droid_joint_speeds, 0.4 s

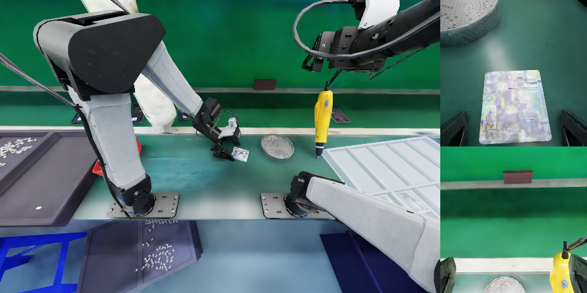R joints -18 52 65 -49 -16 -10, 277 -270 304, 82 2 -57, 2 -100 -2, 98. L joints -32 111 49 -13 54 71, 207 -60 13, -30 -77 -57, -93 36 1, 80. Camera -87 1 425, 61 0 -80, 0 -100 0

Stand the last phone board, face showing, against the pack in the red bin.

[0.00, 0.00, 0.00, 0.00, 0.00, 0.00, 0.00, 0.00, 0.01, 0.01, -0.01, 0.00, 0.01, 0.57]
